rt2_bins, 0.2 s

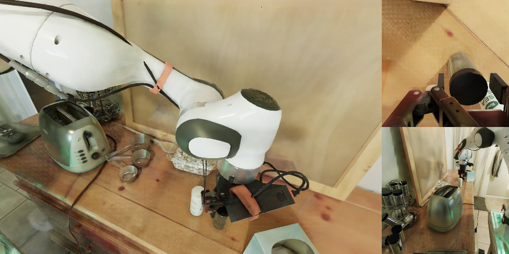R 398 -546 72, 0 1 -100, -71 71 0, 61. Camera 95 -571 544, 74 34 -58, 46 -89 6

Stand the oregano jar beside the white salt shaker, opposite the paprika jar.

0 128 128 128 128 128 128 78
